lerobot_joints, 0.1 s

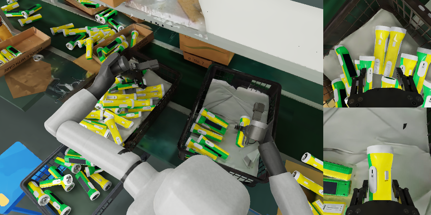R joints 67 11 -71 -73 112 49 -61, 568 23 79, 48 17 -86, 34 -94 0, 48. L joints 70 77 -76 -96 -25 42 -54, 398 567 179, 53 4 -85, -48 -81 -33, 57. Camera -77 17 1030, 41 36 -84, 67 -74 1
{"right_j1.pos": 66.7, "right_j2.pos": 11.1, "right_j3.pos": -70.9, "right_j4.pos": -72.5, "right_j5.pos": 111.9, "right_j6.pos": 49.0, "right_j7.pos": -60.6, "right_grip.pos": 67, "left_j1.pos": 69.6, "left_j2.pos": 76.6, "left_j3.pos": -75.5, "left_j4.pos": -96.4, "left_j5.pos": -24.6, "left_j6.pos": 42.2, "left_j7.pos": -53.7, "left_grip.pos": 78}

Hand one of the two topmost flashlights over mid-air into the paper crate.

{"right_j1.pos": 67.5, "right_j2.pos": 11.5, "right_j3.pos": -72.2, "right_j4.pos": -72.3, "right_j5.pos": 112.6, "right_j6.pos": 48.1, "right_j7.pos": -60.1, "right_grip.pos": 31, "left_j1.pos": 73.0, "left_j2.pos": 77.6, "left_j3.pos": -76.0, "left_j4.pos": -85.3, "left_j5.pos": -18.8, "left_j6.pos": 32.8, "left_j7.pos": -60.3, "left_grip.pos": 77}
